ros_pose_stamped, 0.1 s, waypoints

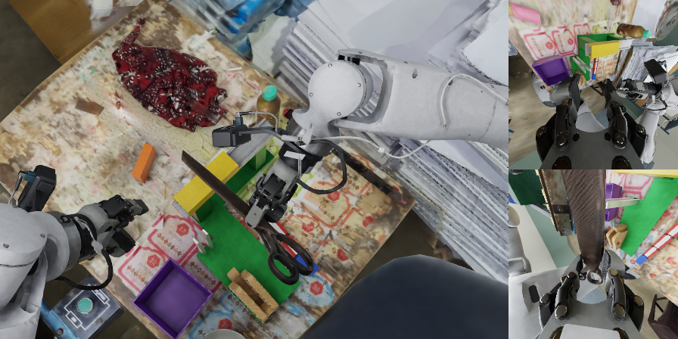R 345 -98 223, -15 78 -61, 15 -59 -79, 36. L 452 54 276, 6 -52 -85, 14 -84 52, 40. Camera 205 23 998, 25 -21 -95, -64 -77 0
right_pose: {position: {x: 0.3452, y: -0.0980, z: 0.2226}, orientation: {x: -0.892, y: -0.103, z: 0.033, w: 0.440}}
right_gripper: {position: 0.0357}
left_pose: {position: {x: 0.4516, y: 0.0538, z: 0.2757}, orientation: {x: 0.960, y: 0.077, z: 0.011, w: 0.270}}
left_gripper: {position: 0.0400}

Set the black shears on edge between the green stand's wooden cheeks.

right_pose: {position: {x: 0.3567, y: -0.0733, z: 0.2211}, orientation: {x: -0.878, y: -0.134, z: 0.031, w: 0.458}}
right_gripper: {position: 0.0000}
left_pose: {position: {x: 0.4314, y: 0.0390, z: 0.2692}, orientation: {x: 0.964, y: 0.082, z: -0.002, w: 0.253}}
left_gripper: {position: 0.0383}
